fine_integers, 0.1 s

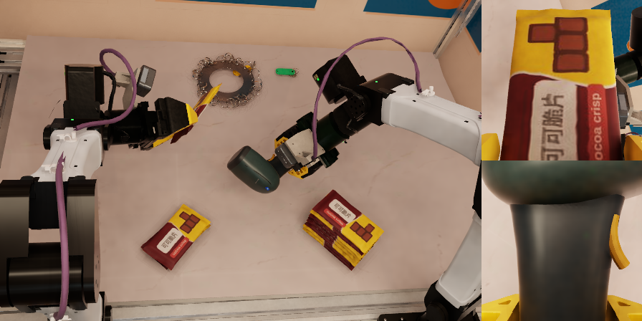R 310 -54 125, 2 55 -84, 75 55 37, 39. L 324 153 215, 30 -92 -25, -35 -35 87, 65. Camera -239 205 887, 58 -18 -80, -10 -98 14
31021,-5404,12545,-11583,-25684,-7759,3861,32406,15264,21514,18503,-1298,5355,6547

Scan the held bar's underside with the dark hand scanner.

30444,-4869,13598,-10975,-25536,-8365,0,32408,15263,21521,18492,-1302,5371,2393
